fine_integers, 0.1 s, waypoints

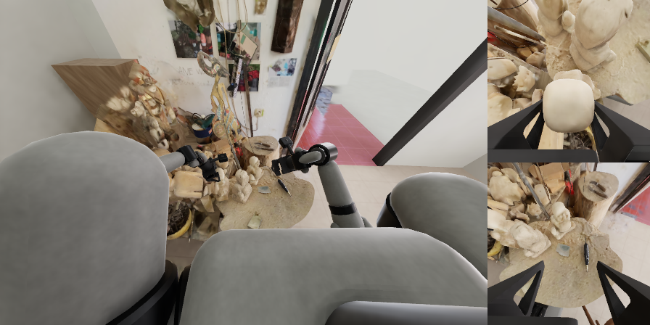R 487 -120 248, 55 20 -81, 34 -94 0, 89. L 523 198 136, 12 -37 -92, -94 -33 1, 64. Base. Camera 63 60 709, 70 -1 -72, -1 -100 0
48650,-11984,24785,-28409,-5013,-9288,8938,52305,19763,13650,23389,-16561,4705,6368,0,0,0

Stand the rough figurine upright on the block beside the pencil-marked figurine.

48714,-12014,24869,-28411,-4951,-9462,8936,51047,20534,13850,24301,-15693,4728,2269,-1,0,-6
